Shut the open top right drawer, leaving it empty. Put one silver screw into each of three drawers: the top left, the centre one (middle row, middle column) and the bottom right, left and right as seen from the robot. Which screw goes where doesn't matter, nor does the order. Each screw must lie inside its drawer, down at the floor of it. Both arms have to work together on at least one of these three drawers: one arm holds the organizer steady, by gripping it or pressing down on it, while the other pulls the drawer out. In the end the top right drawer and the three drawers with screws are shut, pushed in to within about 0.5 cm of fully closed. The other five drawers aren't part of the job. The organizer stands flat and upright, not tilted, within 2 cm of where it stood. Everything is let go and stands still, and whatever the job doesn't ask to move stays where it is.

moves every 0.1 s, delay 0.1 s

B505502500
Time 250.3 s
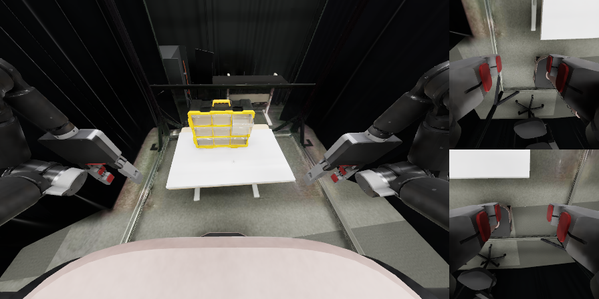C549 R608627318501600501600499502105e629574296 L394625318499600500600501501105e374571294 E500548

R498499501 B509503500
R498499502 B514504501
R499499502 B517505501
B518506501
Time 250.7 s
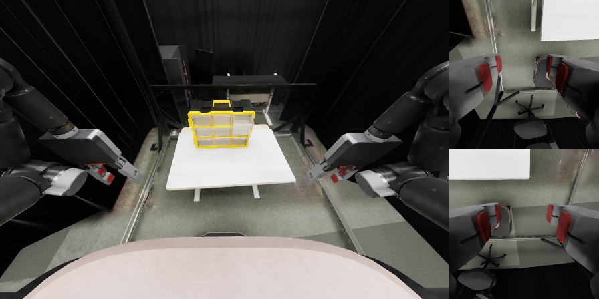C549 R608627319501600501600499502104e629574297 L394625318499600501600501501105e374571295 E500548

B518506501
B518506501
B518506501
B518506501
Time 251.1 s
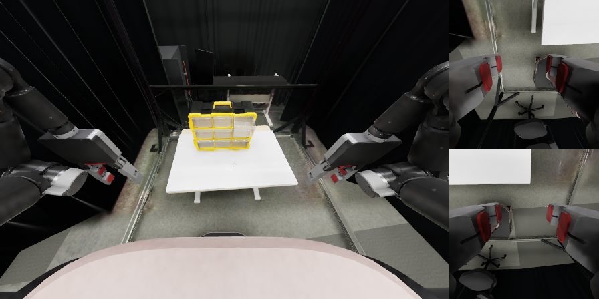C549 R607626314501600501600499501105e627573291 L393624314499600501600501500105e372570291 E500548

B518506501
B518506501
B518506501
B518506501
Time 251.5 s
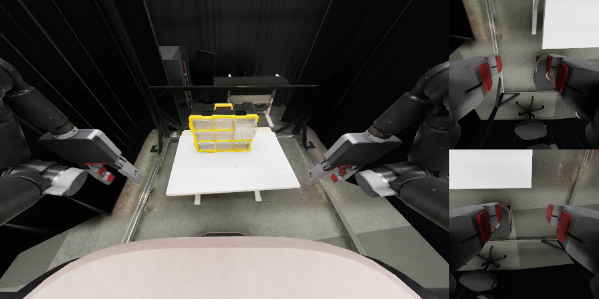C549 R601627317501600501600499502105e622574295 L387625316499600501600501501105e367571292 E500548

B517506501
B517506502
B517506502
B518506501
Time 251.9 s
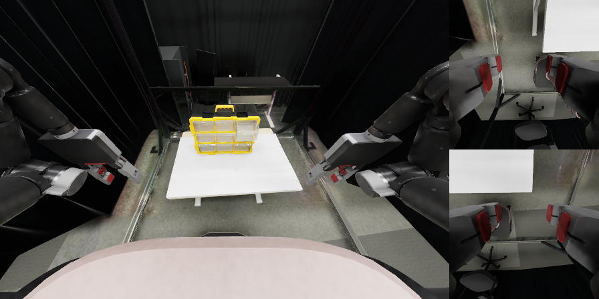C548 R606627318501600501600499502105e626574296 L392626317499600501600501501105e372571294 E500548

B518506501
B518506501
B518506501
B518506502
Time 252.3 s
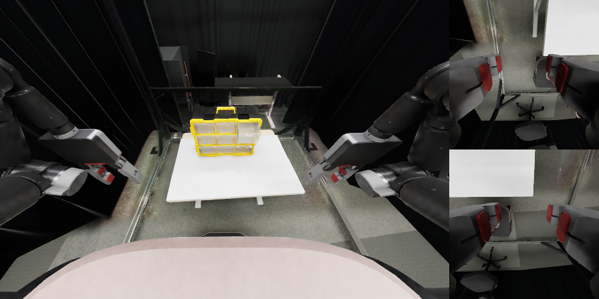C548 R606624316501600501600499501105e627571294 L392623316499600501600501501105e372569293 E500548

B518506502
B518506501
B518506501
B518506501
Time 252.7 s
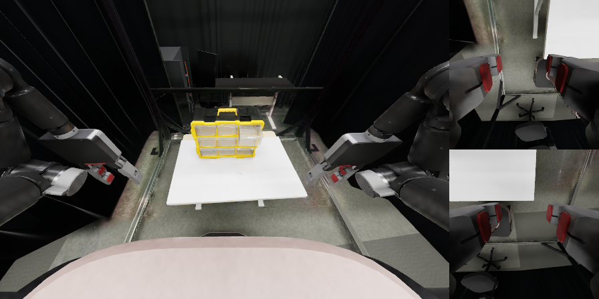C549 R605626313501600501600499501105e625573290 L391625313499600501600501500105e371571289 E500548

B518506501
B518506502
B518506502
B518506501
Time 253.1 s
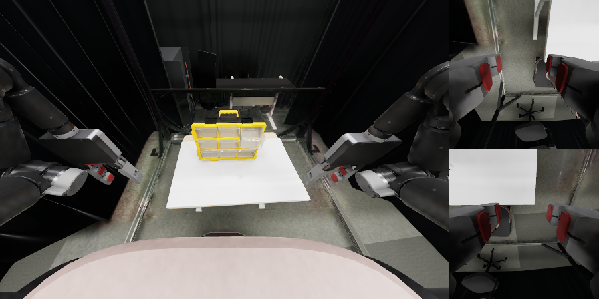C548 R605624319501600501600499502105e626571297 L391623318499600501600501501105e371568294 E500548

B518506501
B518506501
B517506501
B517506501
